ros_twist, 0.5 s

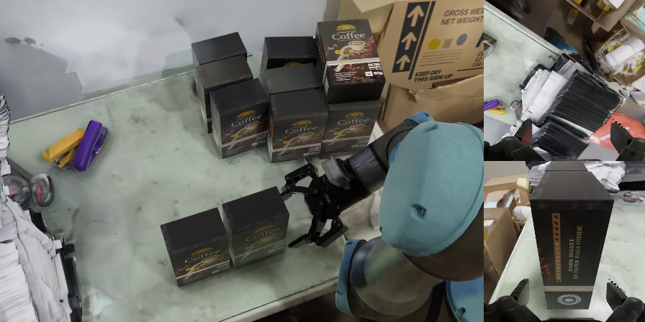R 331 -196 55, 45 71 -54, 84 -55 -2, 88. L 374 271 428, 51 0 -86, -1 100 -1, 88. Camera 137 195 1007, 30 -41 -86, -81 -59 0

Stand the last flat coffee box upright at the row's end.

right_twist: {linear: {x: -0.006, y: -0.007, z: 0.011}, angular: {x: 0.00, y: 0.00, z: 0.00}}
right_gripper: {position: 0.087}
left_twist: {linear: {x: 0.000, y: 0.000, z: 0.000}, angular: {x: 0.00, y: 0.00, z: 0.00}}
left_gripper: {position: 0.088}
